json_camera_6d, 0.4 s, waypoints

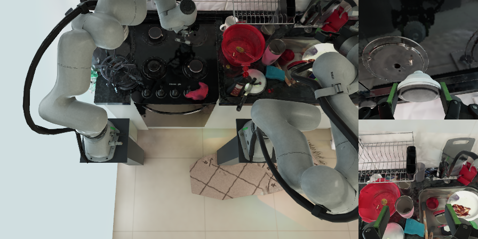R 615 -369 924, -1 -66 75, 100 1 2, 90. L 44 -536 1325, 2 -11 99, -98 -20 0, 70. Camera 1227, 1 -27 -96
{"right": {"position": [0.615, -0.369, 0.924], "rotation": [0.017, -0.751, -0.660, 1.000, 0.008, 0.017], "gripper": 0.090}, "left": {"position": [0.044, -0.536, 1.325], "rotation": [-0.195, 0.974, 0.117, -0.980, -0.197, 0.001], "gripper": 0.070}}

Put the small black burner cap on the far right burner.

{"right": {"position": [0.615, -0.369, 0.924], "rotation": [0.017, -0.751, -0.660, 1.000, 0.008, 0.017], "gripper": 0.090}, "left": {"position": [0.096, -0.554, 1.353], "rotation": [-0.420, 0.900, 0.119, -0.898, -0.430, 0.088], "gripper": 0.029}}
